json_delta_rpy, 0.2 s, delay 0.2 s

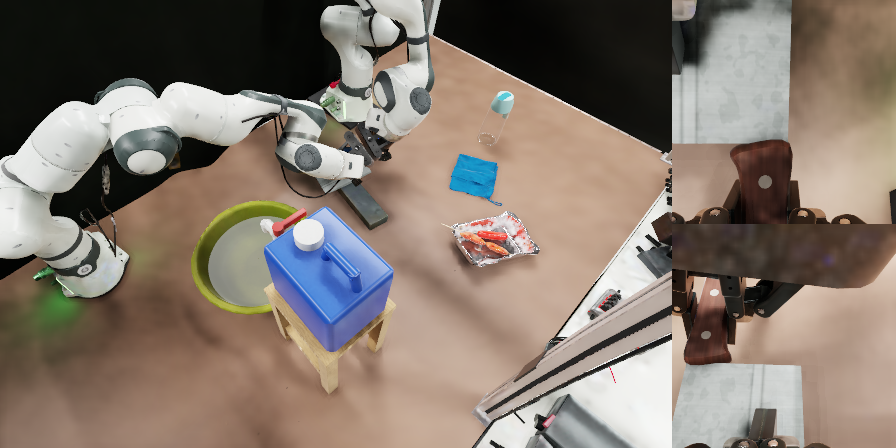R 258 273 57, -12 66 -74, 94 -15 -30, 1. L 221 370 53, -47 1 -88, -87 14 47, 28. Camera 842 -366 1004, -41 39 -82, 68 73 0

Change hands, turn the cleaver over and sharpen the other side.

{"right": {"position": {"x": -0.5, "y": 0.1, "z": 0.5}, "grip": 0.00}, "left": {"position": {"x": -0.4, "y": 0.1, "z": -0.2}, "grip": 0.00}}
